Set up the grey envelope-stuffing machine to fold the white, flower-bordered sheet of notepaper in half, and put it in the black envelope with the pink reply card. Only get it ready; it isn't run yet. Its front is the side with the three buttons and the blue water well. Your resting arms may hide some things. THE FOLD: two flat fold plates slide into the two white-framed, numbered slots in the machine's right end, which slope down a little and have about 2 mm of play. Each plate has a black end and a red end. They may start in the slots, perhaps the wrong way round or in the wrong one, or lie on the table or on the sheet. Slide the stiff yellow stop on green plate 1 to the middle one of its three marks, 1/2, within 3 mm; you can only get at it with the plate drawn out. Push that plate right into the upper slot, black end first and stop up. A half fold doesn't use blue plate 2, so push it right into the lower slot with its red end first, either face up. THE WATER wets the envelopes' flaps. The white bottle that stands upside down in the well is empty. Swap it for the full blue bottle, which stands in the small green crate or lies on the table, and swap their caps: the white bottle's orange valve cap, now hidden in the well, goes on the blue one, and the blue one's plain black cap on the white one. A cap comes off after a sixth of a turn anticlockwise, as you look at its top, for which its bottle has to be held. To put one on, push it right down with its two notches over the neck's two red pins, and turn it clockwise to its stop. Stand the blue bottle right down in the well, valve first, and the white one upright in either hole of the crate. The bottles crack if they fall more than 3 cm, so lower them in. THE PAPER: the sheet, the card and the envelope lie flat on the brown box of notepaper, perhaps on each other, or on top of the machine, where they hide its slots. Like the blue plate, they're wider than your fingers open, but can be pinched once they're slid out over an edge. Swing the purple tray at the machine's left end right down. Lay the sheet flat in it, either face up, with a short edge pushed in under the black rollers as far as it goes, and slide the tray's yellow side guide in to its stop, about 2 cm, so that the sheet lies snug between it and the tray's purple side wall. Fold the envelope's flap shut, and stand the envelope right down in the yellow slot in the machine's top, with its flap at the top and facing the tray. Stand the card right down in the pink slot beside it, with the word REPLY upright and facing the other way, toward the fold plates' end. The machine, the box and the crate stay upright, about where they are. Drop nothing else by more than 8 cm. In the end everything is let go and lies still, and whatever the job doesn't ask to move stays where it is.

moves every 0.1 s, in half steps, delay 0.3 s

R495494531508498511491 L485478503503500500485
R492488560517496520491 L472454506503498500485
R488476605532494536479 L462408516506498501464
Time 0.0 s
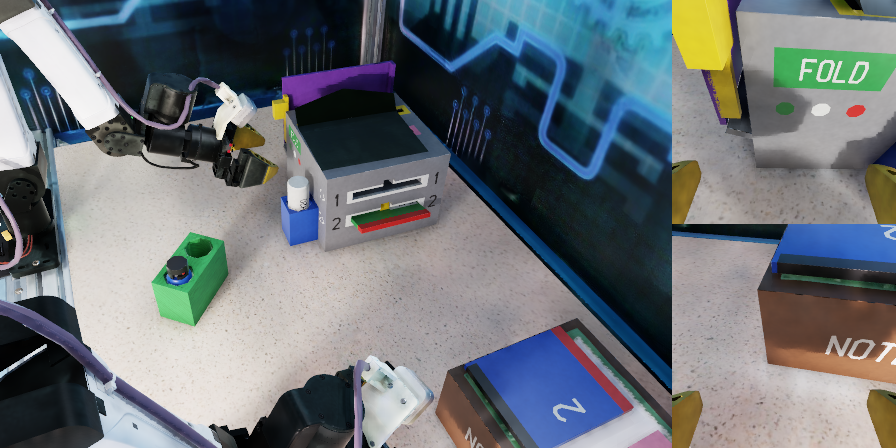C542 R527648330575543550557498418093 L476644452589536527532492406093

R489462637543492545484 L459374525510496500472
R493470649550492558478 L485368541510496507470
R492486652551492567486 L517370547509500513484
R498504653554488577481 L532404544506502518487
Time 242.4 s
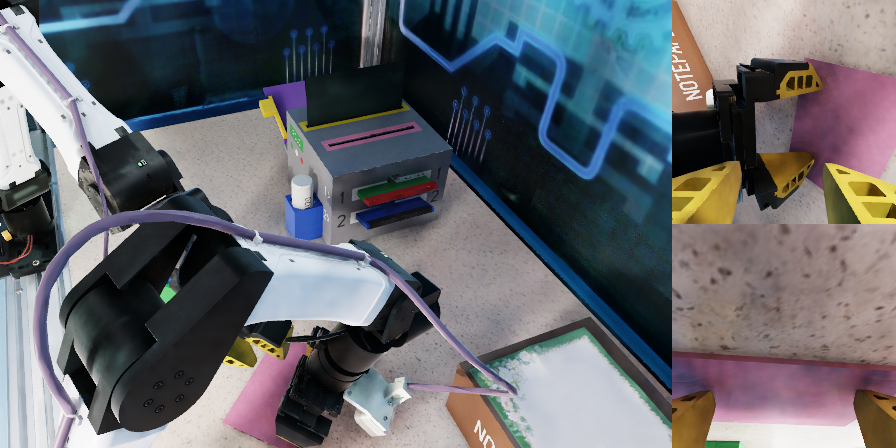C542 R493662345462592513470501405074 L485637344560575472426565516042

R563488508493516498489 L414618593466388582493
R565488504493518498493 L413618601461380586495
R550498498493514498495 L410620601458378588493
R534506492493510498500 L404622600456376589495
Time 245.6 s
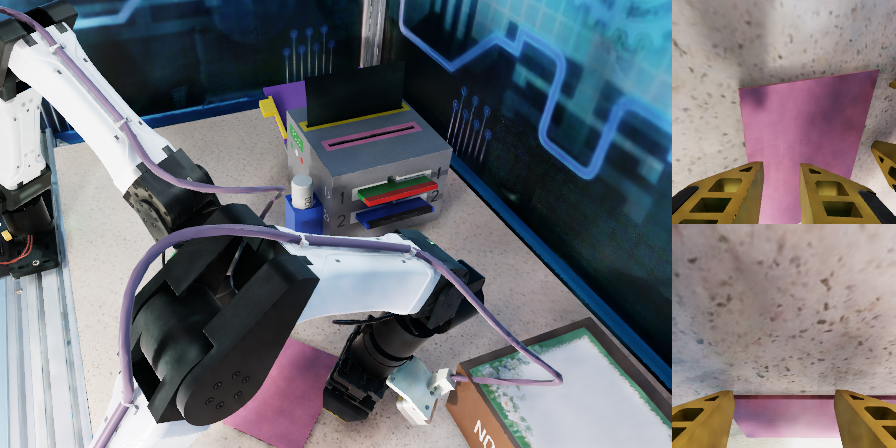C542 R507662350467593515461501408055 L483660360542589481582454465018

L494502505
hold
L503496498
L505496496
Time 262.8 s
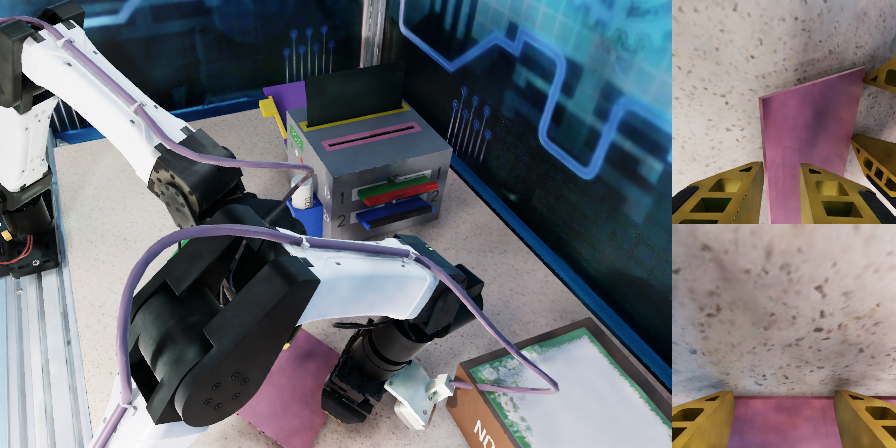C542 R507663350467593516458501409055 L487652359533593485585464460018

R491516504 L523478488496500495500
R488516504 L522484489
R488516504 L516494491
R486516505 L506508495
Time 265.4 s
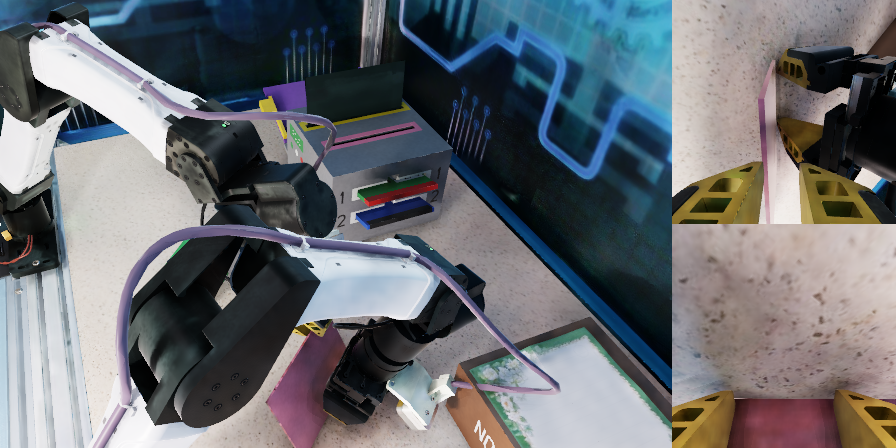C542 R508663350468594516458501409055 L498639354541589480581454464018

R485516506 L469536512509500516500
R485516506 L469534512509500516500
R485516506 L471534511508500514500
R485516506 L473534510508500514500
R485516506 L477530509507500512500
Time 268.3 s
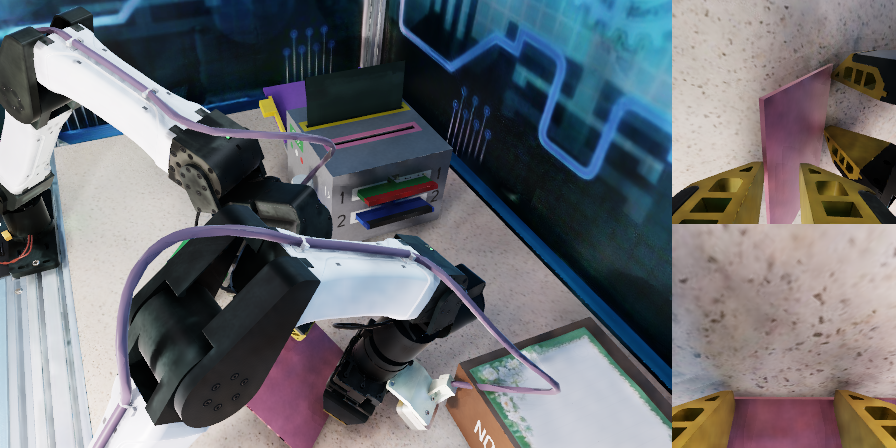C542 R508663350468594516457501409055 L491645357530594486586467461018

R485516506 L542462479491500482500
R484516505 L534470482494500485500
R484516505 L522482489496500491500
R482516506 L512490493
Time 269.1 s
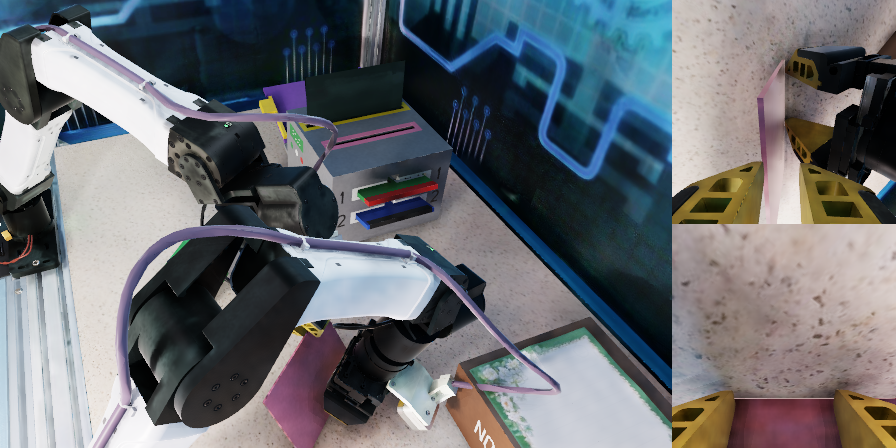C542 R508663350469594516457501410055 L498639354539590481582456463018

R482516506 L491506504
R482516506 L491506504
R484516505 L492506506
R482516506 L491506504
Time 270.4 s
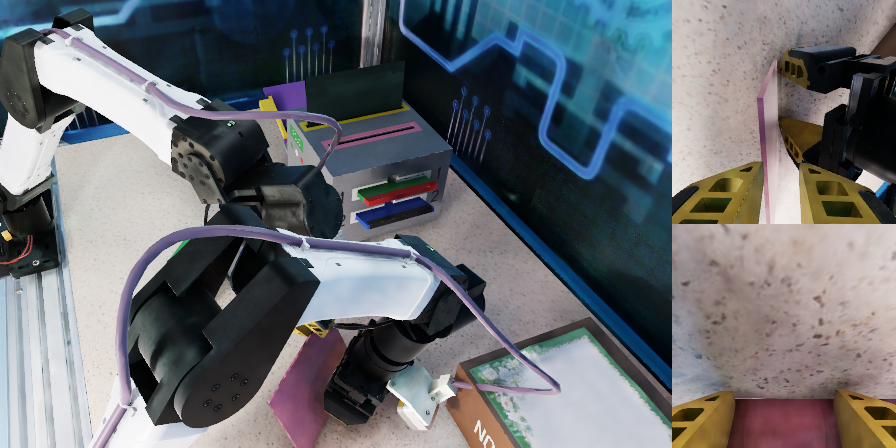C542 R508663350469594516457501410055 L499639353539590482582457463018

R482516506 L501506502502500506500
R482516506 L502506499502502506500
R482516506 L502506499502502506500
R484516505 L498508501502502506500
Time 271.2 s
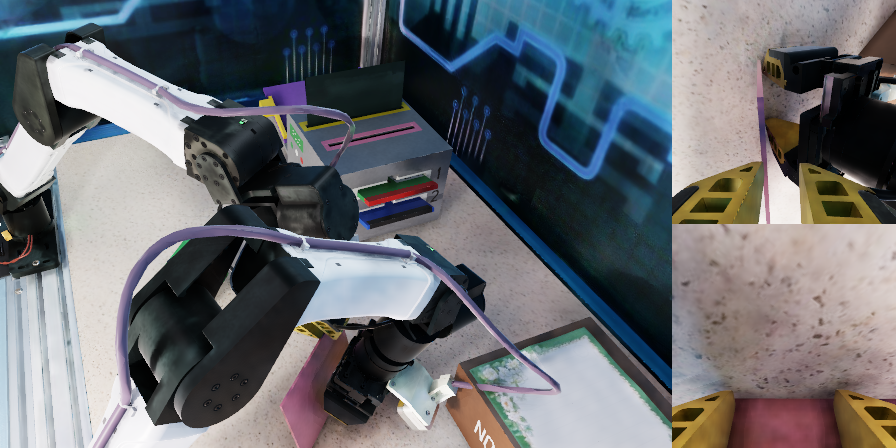C542 R508663350469594516457501410054 L502637352539590482582457463018

R482516506 L492510503
R482516506 L492508503
R484516505 L494508502
R482516506 L495508504
R484516505 L495508504
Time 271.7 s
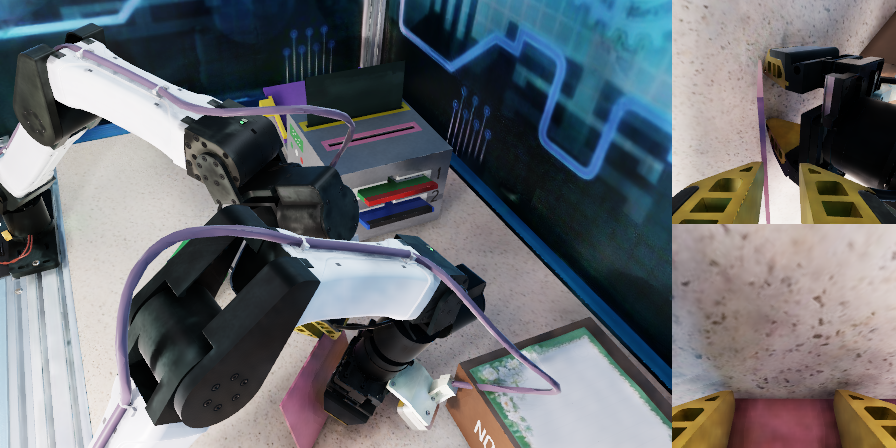C542 R508663350469594516457501410054 L502638352538591482583458463018

R482516506 L495508504
R482516506 L497508502
R484516505 L497508502
R484516505 L497506502
R482516506 L497506502
R482516506 L497506502
R484516505 L497506502
R482516506 L498506501
R482516506 L498506501
R482516506 L498506501
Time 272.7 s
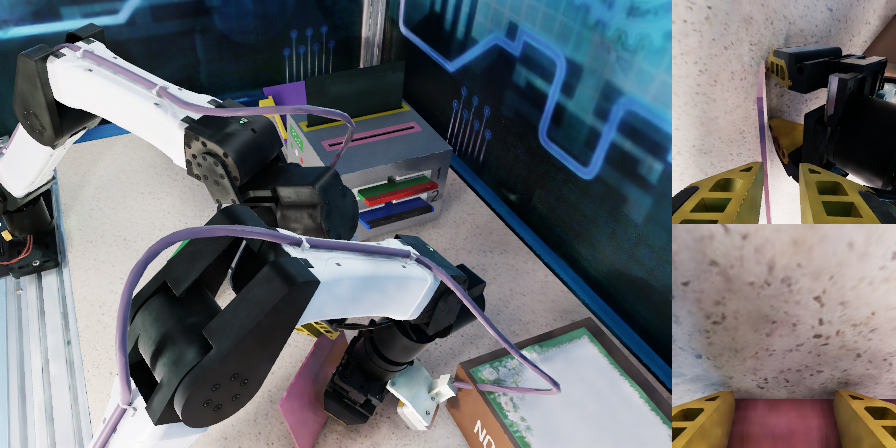C542 R508663350469594516457501410054 L501638352537591483583459462018

R484516505 L498506501
R484516505 L498506501
R482516506 L498506501
R490512503 L498506501
R496510501 L498506501
R502506499 L498506501
R508504497 L498506501
R506504498 L498506501
R506504498 L498506501
R506496498 L498506501
R508490494 L498506501
R510484493 L498506501
R511476492 L498506501
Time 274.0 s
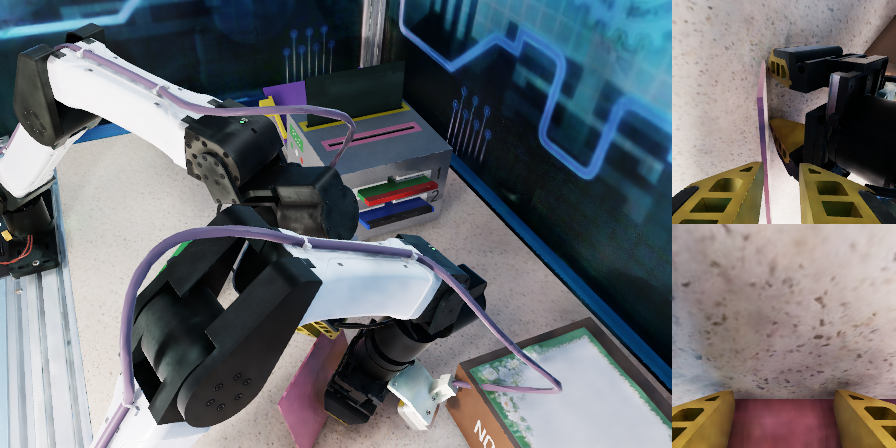C542 R508663350468593515458501409054 L501638352537591483583459462018

R511468485 L498506501
R512462479 L498506501
R510456470 L498506501
R508450464 L498506501
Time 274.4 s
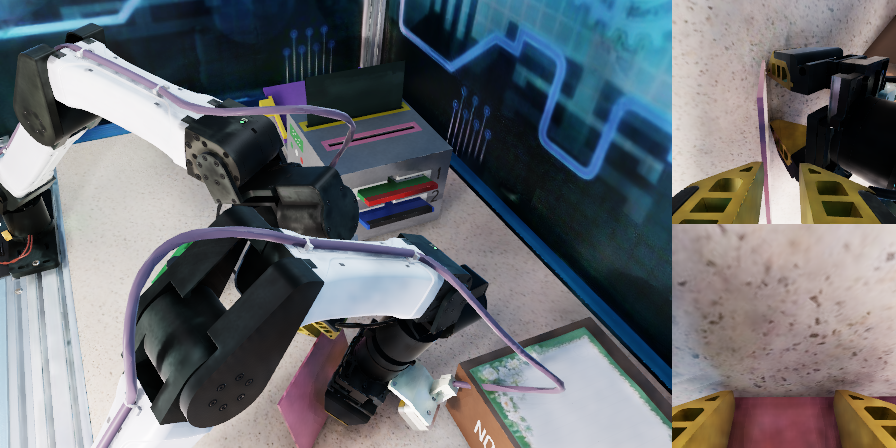C542 R508663349466593515459499409054 L501638352537591483583459462018

R503442460 L498506501
R501434457 L498506501
R496428454502496496500 L498506501
R491428450 L498506501
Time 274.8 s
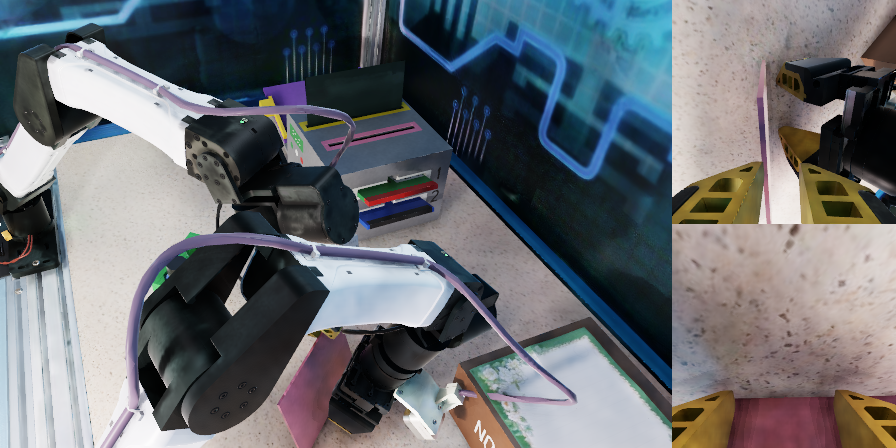C542 R509662345465593515458498409054 L501638352537591483583459462018

R490418443508480484500 L498506501
R492406434516464471500 L498506501
R497390428524448455500 L498506501
R507382428530438443500 L498506501
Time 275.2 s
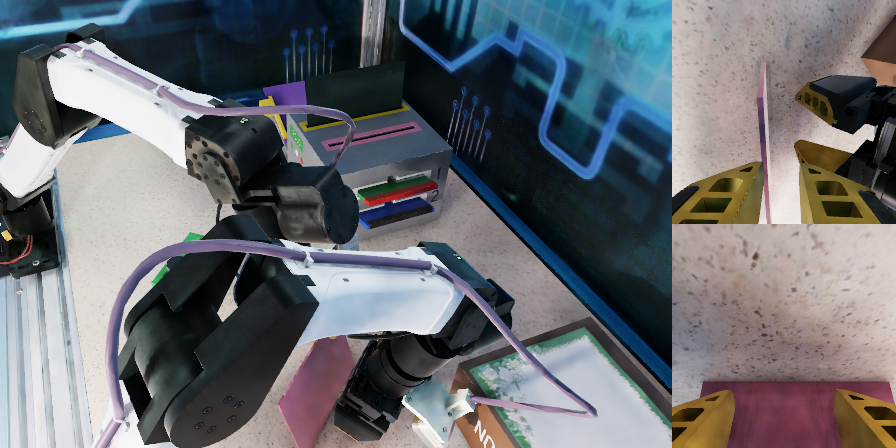C542 R510657340467593517459502409054 L501638352537591483583459462018

R506394436532430435494 L498506501
R503410446530426429494 L498506501
R495428456526424427494 L498506501
R494436465525424422500 L498506501
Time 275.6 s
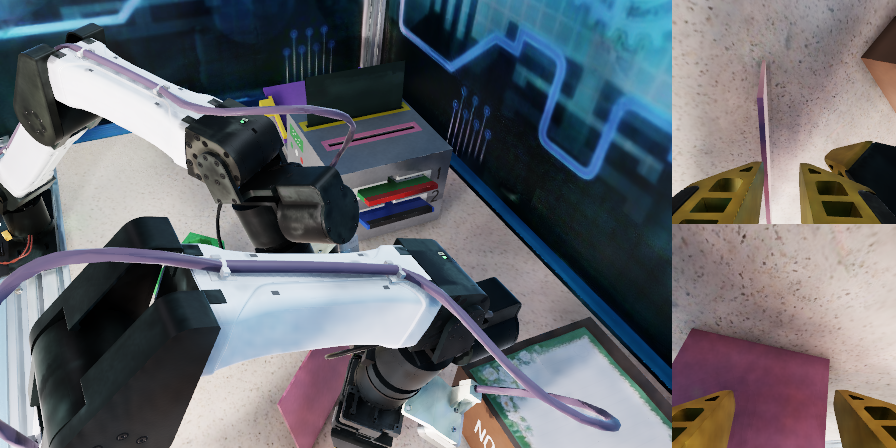C542 R509642330481595523483520404052 L501638352537591483583459462018

R495444474523426419500 L498506501
R493448480523426416500 L498506501
R490454493521428413495 L498506501
R486460501519428411495 L498504501
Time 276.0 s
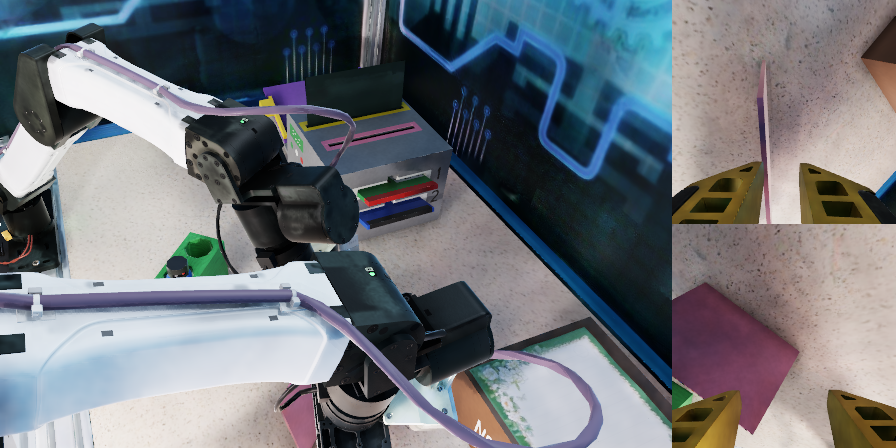C542 R504635322499595531523531408047 L501638352537591483583459462018

R479466513519430407500 L497504500
R478472521517432405500 L498504501
R473480535515436402500 L498506501
R470484547514436401500 L497504500
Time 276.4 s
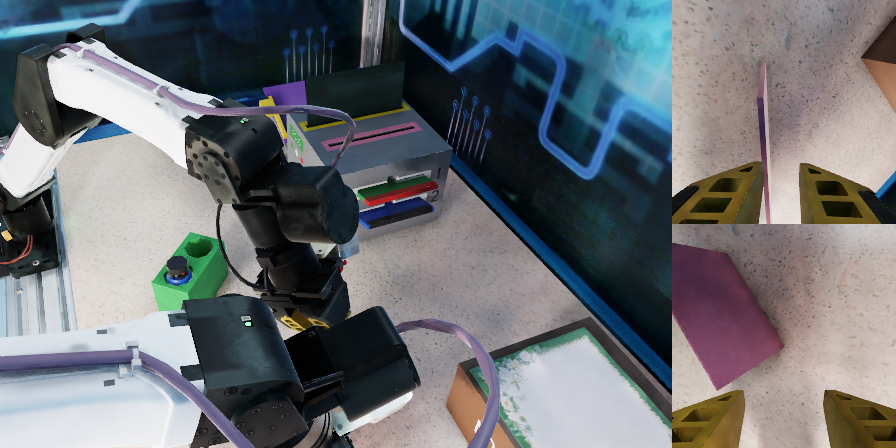C542 R496634318519590540560522423042 L501638352537591483583459462018

R469486555512442402500 L497506500
R476484552512452405500 L498504501
R503470538512470425500 L498504501
R525456524513488446500 L498506501
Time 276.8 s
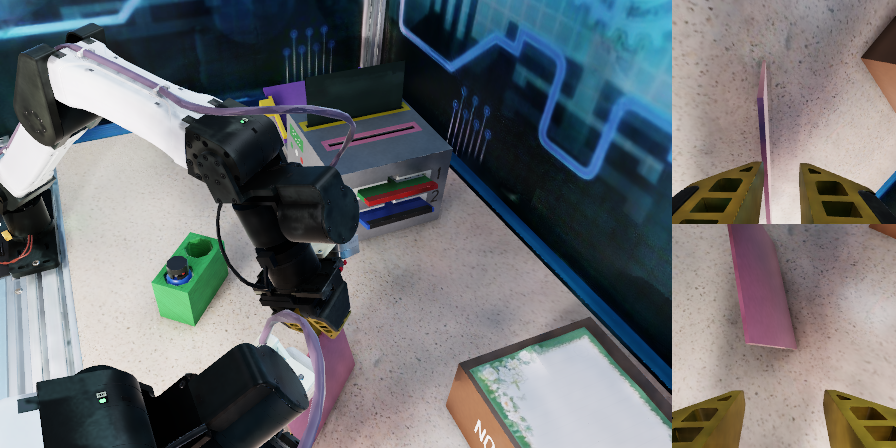C542 R485640322534577554586498448042 L501638352537591483583459462018

R541444515512500462500 L497506500
R535450511510502470500 L497504500
R529456509511502475500 L497506500
R527458510511502477500 L497506500
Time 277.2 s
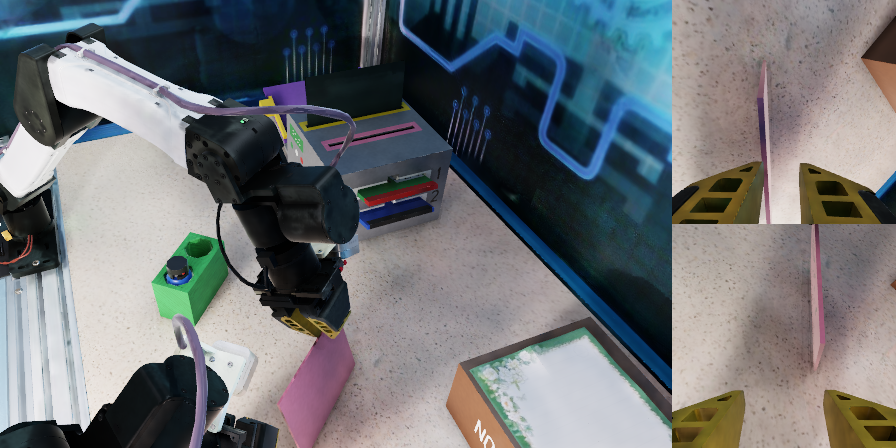C542 R481642325542568560590479461042 L501638352537591483583459462018

R521462509510502480500 L499504498
R515472507508502487500 L497504500
R511480505506500491500 L497504500
R505490504 L499506498
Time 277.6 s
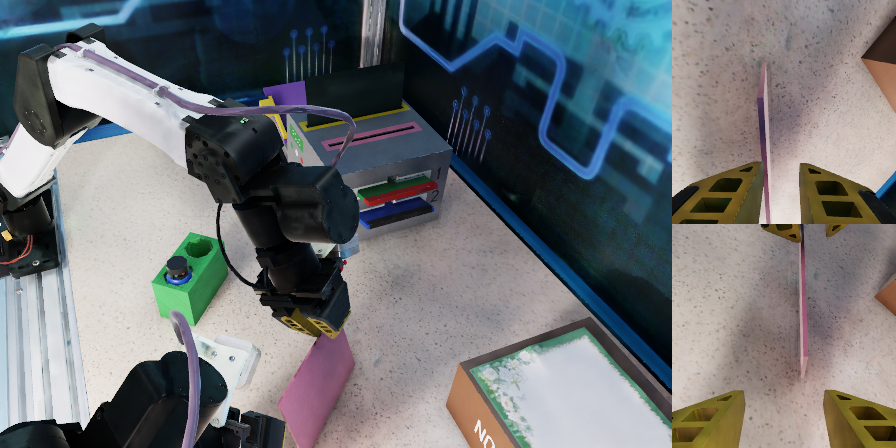C542 R484639326546564561588475460042 L501638352537591483583459462018

R501496502 L499504498
L497504500
L499504498
L497504500
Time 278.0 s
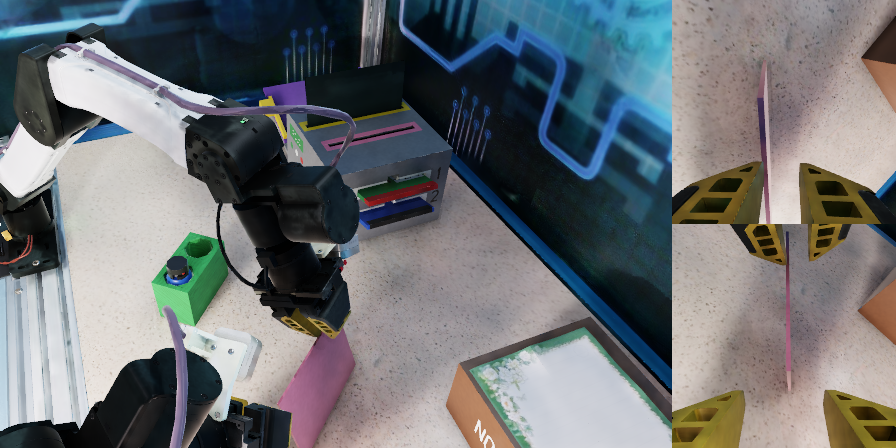C542 R485637327549561563587471460042 L501638352537591483583459462018

R507510510 L499504498
R519518519501502502500 L499504498
R526524525 L497504500
R528534529 L497504500
R525532527 L497504500
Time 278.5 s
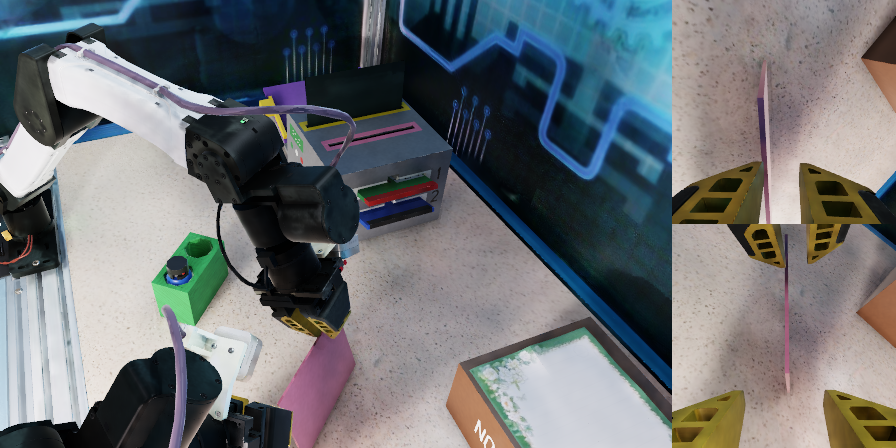C542 R486636328550559563587471459042 L501638352537591483583459462018

R520522527 L499504498
R519518526 L497504500
R517520523 L499504498
R512516516 L499504498
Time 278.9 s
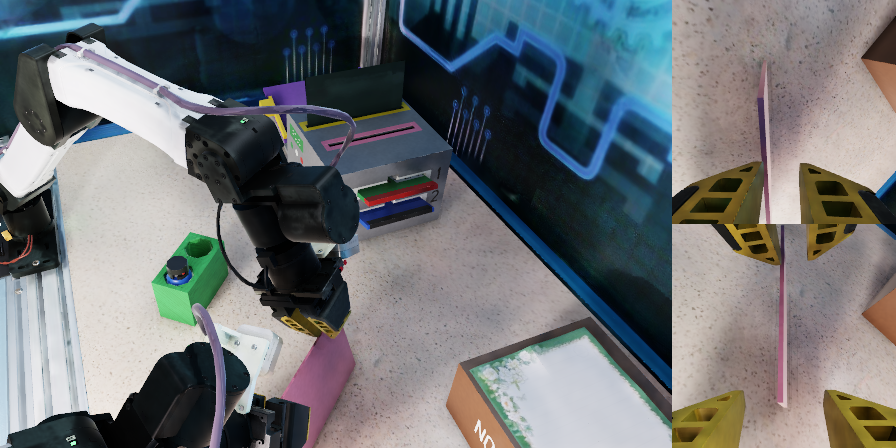C542 R490642331549562562587472460042 L501638352537591483583459462018

R504512509 L499504498
R499508506 L497504500
R497510502 L499504498
R494514499 L499504498
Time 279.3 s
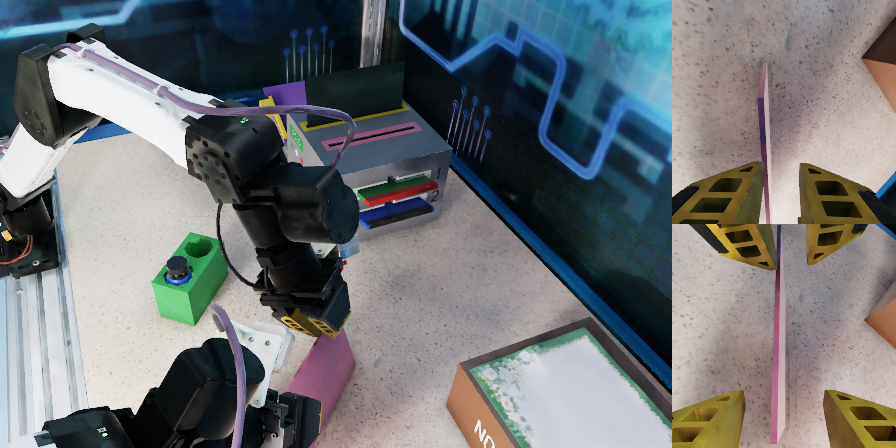C542 R493643334550560562587471459042 L501638352537591483583459462018

R494516499
R494516499 L502490499
R496510501 L506460495496500491500
R497504500 L511448495493500488500
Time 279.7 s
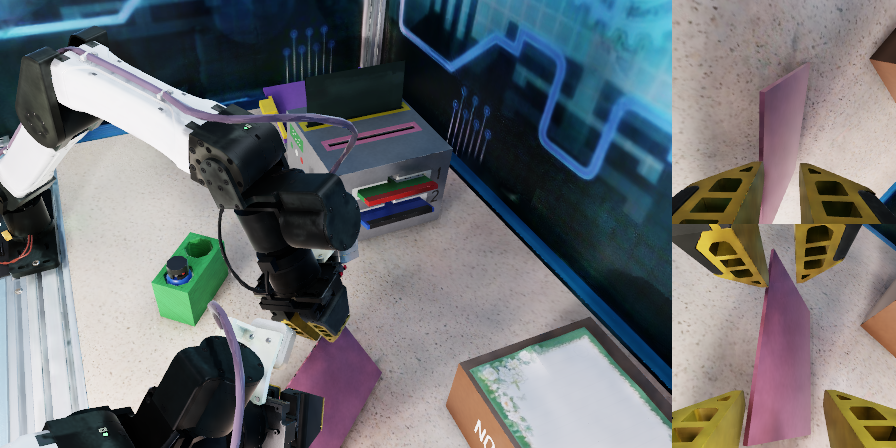C542 R493643334550559563586471459042 L500644353533593484585464461018

L511448495493500488500
L511450495493500488500
L511450495493500488500
L511452495495500489500
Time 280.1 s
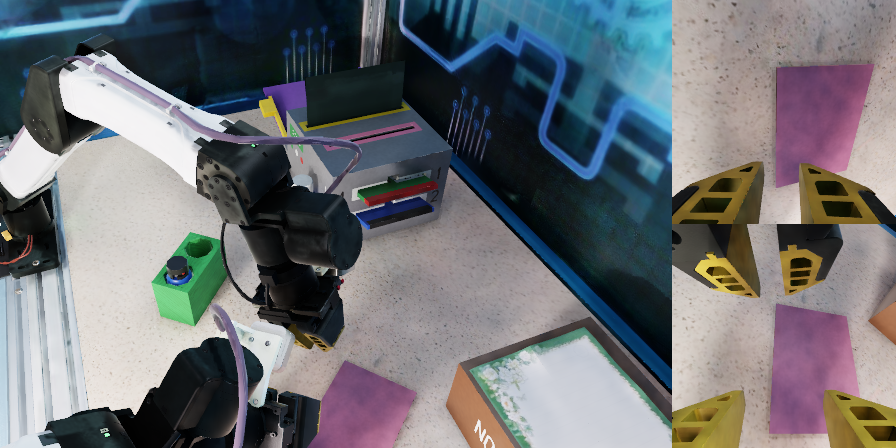C542 R492644334549561563587472459042 L499645353531594485585466461018

L511460495496500491500
L509476496497500492500
L500496500
L498508501
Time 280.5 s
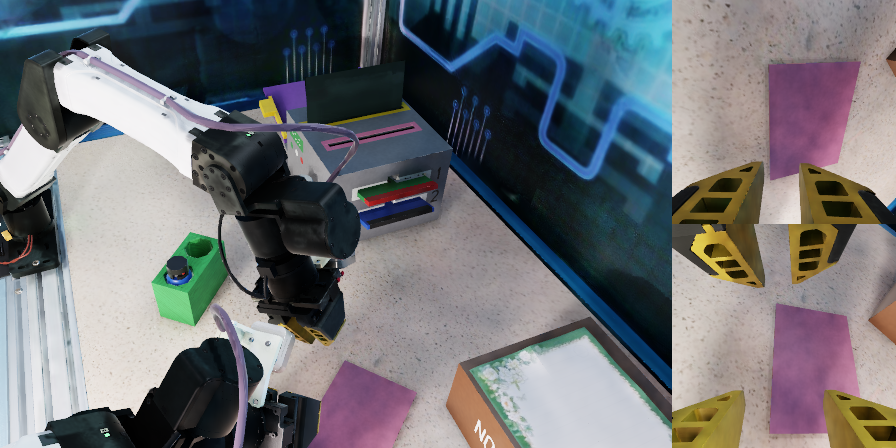C542 R492644334549561563587472459042 L501640353535592483584461462018

L498514501
L500516503
L501514502
L503508500
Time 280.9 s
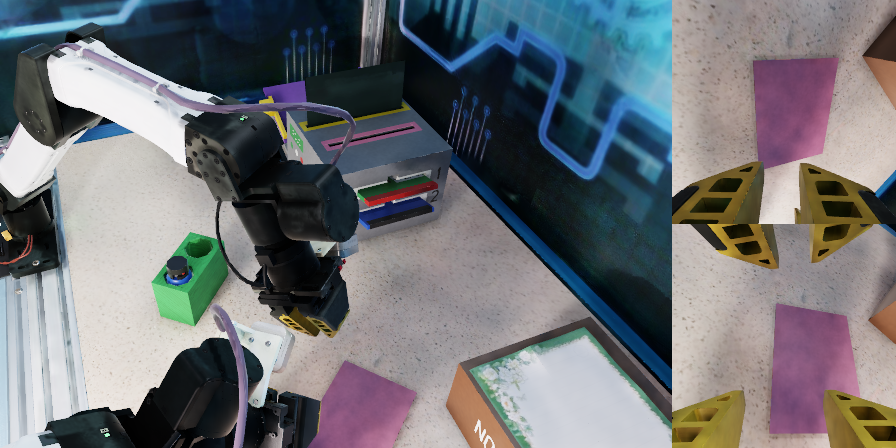C542 R492644334549561563587472459042 L501638352536591482583460462018

L503506500
L503506500
L501506502
hold
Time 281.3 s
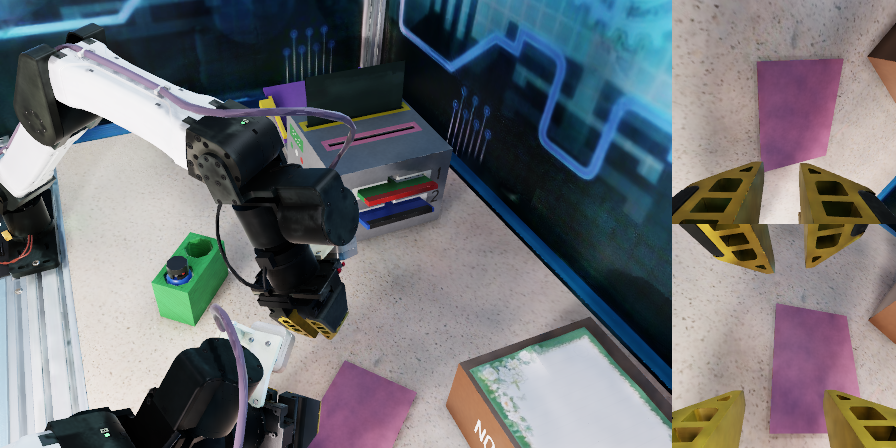C542 R492644334549561563587472459042 L501638352536592482583460462018

hold
R500500500499500498460
R500500500499500498460
R500500500499500498480
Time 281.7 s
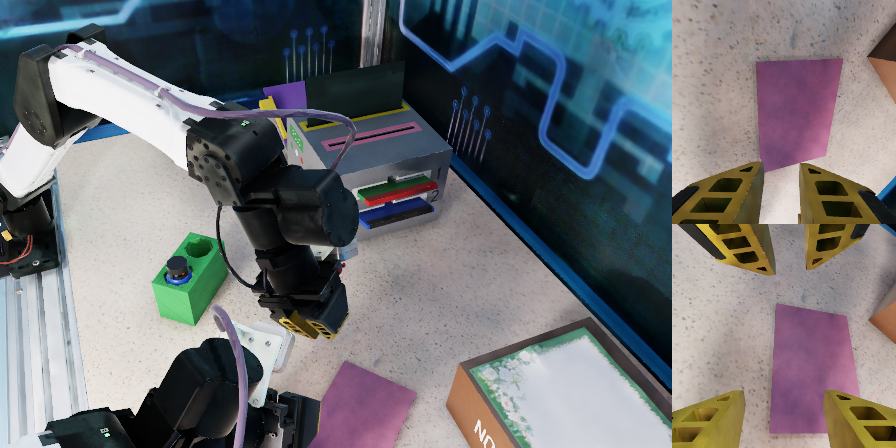C542 R492644334549561563587472459042 L501639352536592482583460462018

hold
hold
hold
hold
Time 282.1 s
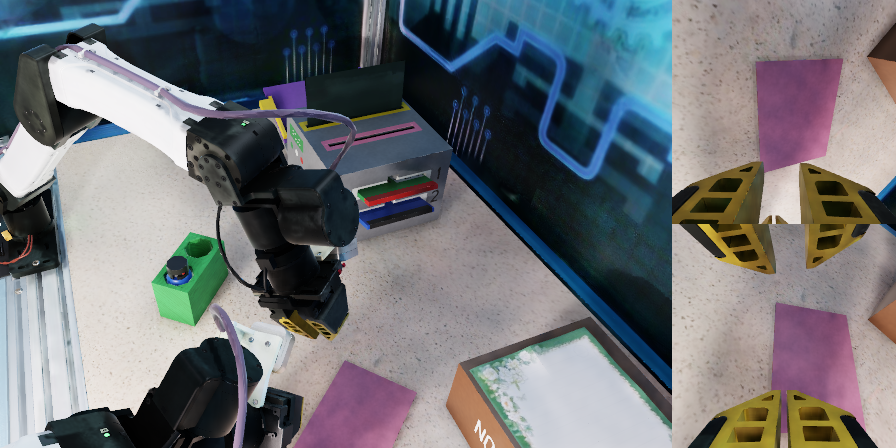C542 R492644334550561562587472459000 L501639353536592483583460462018

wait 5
R514498499502516516514 L485500506
R529496499504530532510 L468496514
R546494499502550550519 L454496519
R562486499505564561510 L456478518495498494500
R565496490504576566519 L463476514493498488500
R560508481501584569513 L468488511492498486500
R555520474499588570520 L466504508492498489500
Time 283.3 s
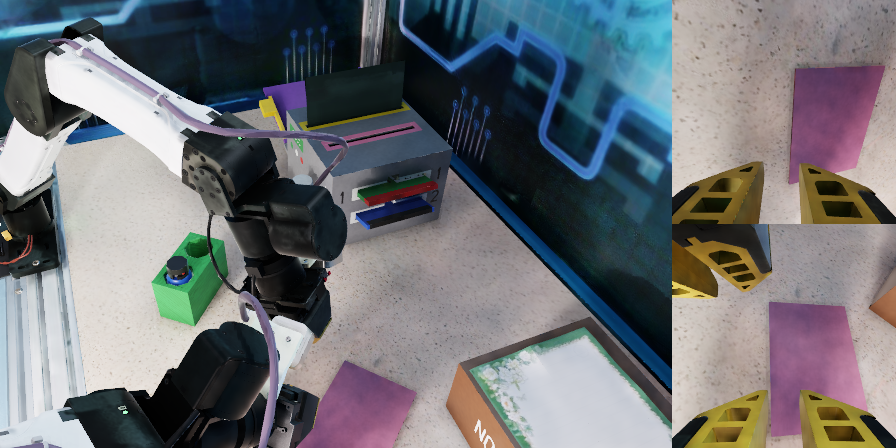C542 R497643336547569555583486446021 L493645357531594486586467461018

R550526471496590570513 L466512505492498489500
R548530465494594566519 L468510504492498489500
R546534461492594563512 L470506502491496487500
R542538459487596559516 L473502500491496487500
